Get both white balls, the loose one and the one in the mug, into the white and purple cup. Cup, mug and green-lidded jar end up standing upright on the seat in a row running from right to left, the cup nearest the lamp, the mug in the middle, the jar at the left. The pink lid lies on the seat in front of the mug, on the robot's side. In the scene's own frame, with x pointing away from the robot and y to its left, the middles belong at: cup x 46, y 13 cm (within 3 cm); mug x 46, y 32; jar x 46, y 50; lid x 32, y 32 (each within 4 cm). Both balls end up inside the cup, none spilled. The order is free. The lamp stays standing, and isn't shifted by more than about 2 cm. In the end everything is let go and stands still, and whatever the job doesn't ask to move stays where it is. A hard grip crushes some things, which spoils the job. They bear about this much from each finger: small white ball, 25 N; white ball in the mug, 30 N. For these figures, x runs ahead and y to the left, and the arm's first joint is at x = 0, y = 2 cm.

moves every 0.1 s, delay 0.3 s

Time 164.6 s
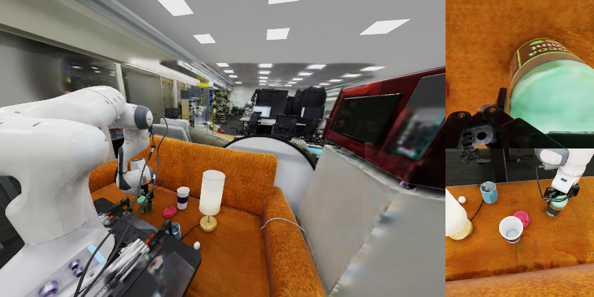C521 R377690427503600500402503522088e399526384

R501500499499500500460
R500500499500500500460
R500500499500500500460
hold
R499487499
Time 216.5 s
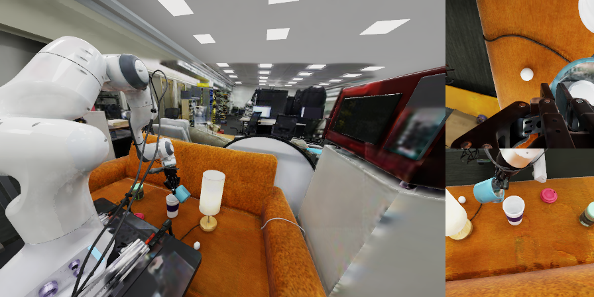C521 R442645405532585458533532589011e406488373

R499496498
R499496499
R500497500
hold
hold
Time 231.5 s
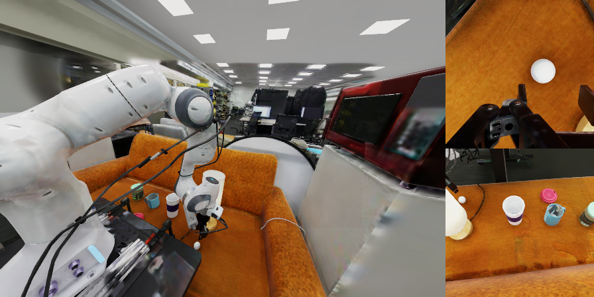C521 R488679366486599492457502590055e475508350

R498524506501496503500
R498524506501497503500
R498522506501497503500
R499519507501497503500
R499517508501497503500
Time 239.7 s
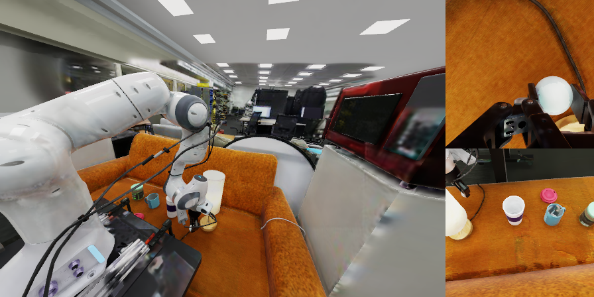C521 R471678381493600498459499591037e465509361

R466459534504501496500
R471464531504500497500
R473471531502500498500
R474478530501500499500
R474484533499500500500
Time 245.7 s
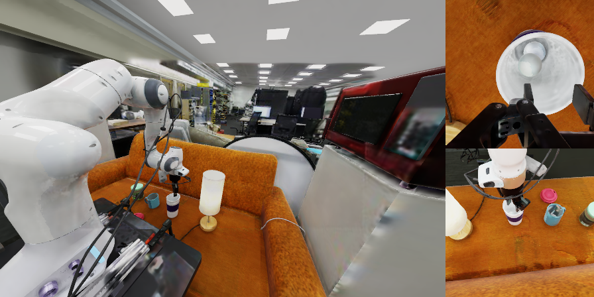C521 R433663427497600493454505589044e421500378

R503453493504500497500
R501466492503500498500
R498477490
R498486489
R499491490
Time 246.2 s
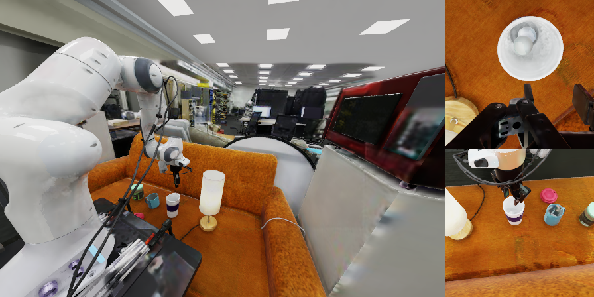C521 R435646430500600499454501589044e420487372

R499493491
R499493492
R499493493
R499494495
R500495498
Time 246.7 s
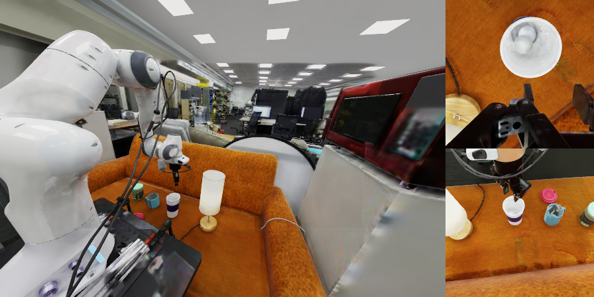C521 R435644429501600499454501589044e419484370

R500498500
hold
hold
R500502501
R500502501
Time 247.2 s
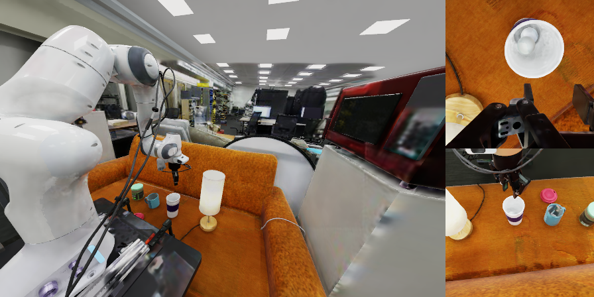C521 R434642427501600500454501589044e419482369

R500502501
R500502501
R500502501
R500502501
R500502501
R500502501
R500502501
R501502501
R501502501
R501501501
R501501502
R501501502
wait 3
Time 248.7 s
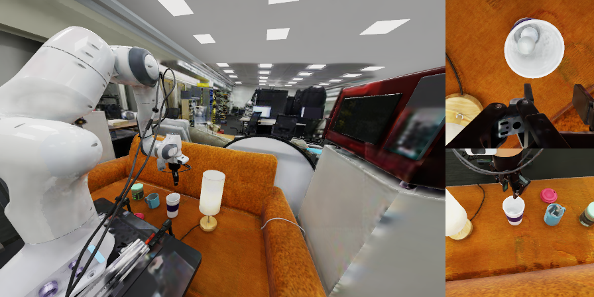C521 R434642428501600499454501589044e419482369

done
